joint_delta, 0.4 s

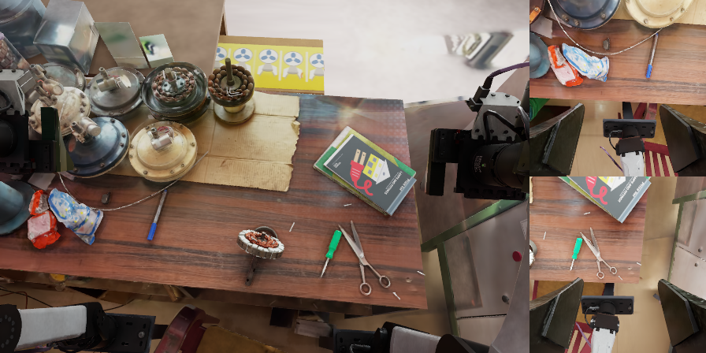R joints -12 85 110 -87 -6 -10, 271 -356 317, 48 0 -88, 0 -100 0, 87. L joints 12 85 111 -88 6 9, 268 357 320, 48 0 -88, 3 -100 2, 87. Camera 25 -50 827, 43 3 -90, 6 -100 0

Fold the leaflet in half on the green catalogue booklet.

R488452336655502538445
